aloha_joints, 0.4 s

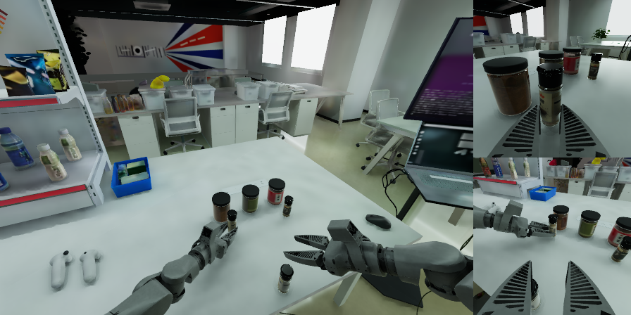R joints -88 -58 16 -128 39 -27 29, 439 -166 164, 53 63 -56, 76 -65 -1, 66. L joints 46 33 41 -89 -31 1 6, 611 41 46, 82 -45 -35, -48 -88 0, 37. Base. Camera 46 26 716, 87 -1 -49, 0 -100 1
[0.804, 0.584, 0.722, -1.552, -0.542, 0.019, 0.105, 0.31, -1.535, -1.005, 0.284, -2.236, 0.674, -0.474, 0.513, 0.55, 0.000, 0.000, 0.000]

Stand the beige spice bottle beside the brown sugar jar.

[0.818, 0.531, 0.695, -1.452, -0.501, -0.043, 0.072, 0.17, -1.727, -0.963, 0.416, -2.250, 0.613, -0.376, 0.595, 0.56, 0.000, 0.000, 0.000]
